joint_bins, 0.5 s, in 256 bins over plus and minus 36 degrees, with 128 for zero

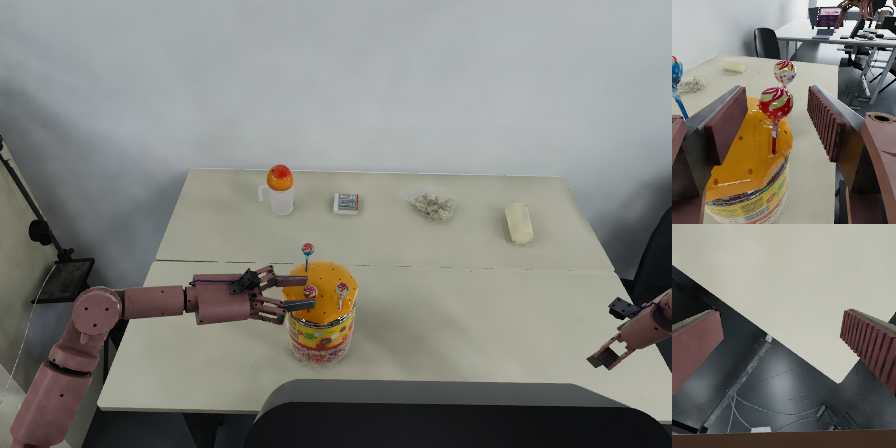R joints -73 54 122 -128 56 136 -15, 386 -444 215, 28 1 -96, 61 -78 17, 81. L joints -99 -96 98 -117 -55 66 43, 452 94 268, 31 -91 -26, -95 -32 -2, 46. Camera -80 49 935, 73 -1 -68, 1 -100 2

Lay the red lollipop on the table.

128 128 128 128 128 128 128 255 131 124 126 141 117 118 147 37
